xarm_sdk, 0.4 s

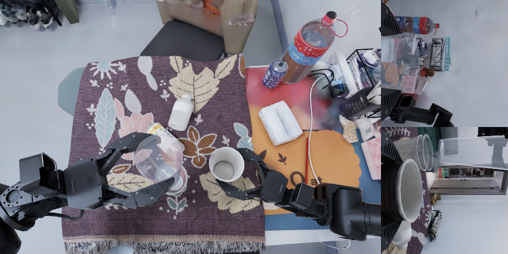R 286 -60 144, 49 86 -11, 87 -50 0, 85. L 271 77 352, 29 -95 -10, -95 -29 7, 79. Camera 188 37 761, 33 -2 -94, -6 -100 0
right.set_servo_cartesian([285.9, -60.4, 143.8, -177.7, -83.9, 57.9])
right.set_gripper_position(667)
left.set_servo_cartesian([270.6, 77.0, 352.4, 147.0, -83.0, -40.1])
left.set_gripper_position(623)

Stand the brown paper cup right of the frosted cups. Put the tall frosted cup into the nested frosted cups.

right.set_servo_cartesian([273.9, -58.2, 134.3, -155.8, -88.4, 36.0])
right.set_gripper_position(563)
left.set_servo_cartesian([261.6, 73.5, 348.5, 198.7, -86.0, -96.9])
left.set_gripper_position(504)
